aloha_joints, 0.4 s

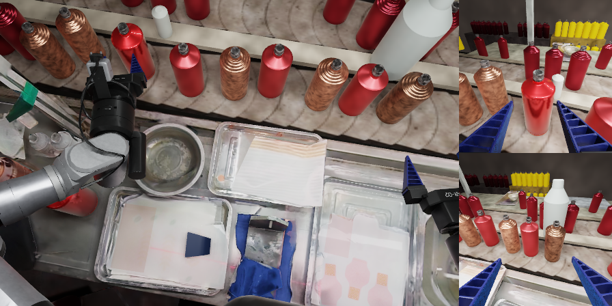R joints 4 -37 -31 -136 -60 56 -95, 440 -323 319, 93 25 -25, 26 -97 0, 103. L joints -48 76 -62 -107 -14 60 -20, 582 385 252, 95 27 -18, 28 -96 1, 66. Camera 179 43 981, 29 5 -96, 18 -98 0
[-0.844, 1.331, -1.087, -1.861, -0.250, 1.046, -0.343, 0.63, 0.067, -0.639, -0.533, -2.377, -1.047, 0.983, -1.662, 1.00]

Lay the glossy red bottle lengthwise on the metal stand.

[-0.857, 1.314, -1.087, -1.819, -0.249, 1.026, -0.338, 0.63, 0.067, -0.639, -0.533, -2.377, -1.047, 0.983, -1.662, 1.00]
